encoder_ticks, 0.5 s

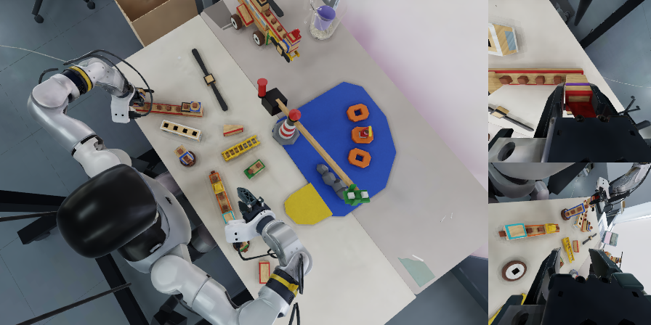R joints 89 -124 -81 3 17 -68 33, 196 -93 184, -6 80 -59, 37 57 74, 43. L joints -104 115 -133 6 33 -51 -30, 123 359 49, 3 1 -100, -71 70 -1, 31. Camera 177 -135 900, 11 15 -98, 78 -63 0
3059,641,1128,2078,2245,1272,2420,43,862,3358,538,2115,2422,1462,1704,31

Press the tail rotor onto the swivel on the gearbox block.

3059,641,1128,2078,2245,1272,2420,44,868,3370,523,2092,2437,1491,1720,0
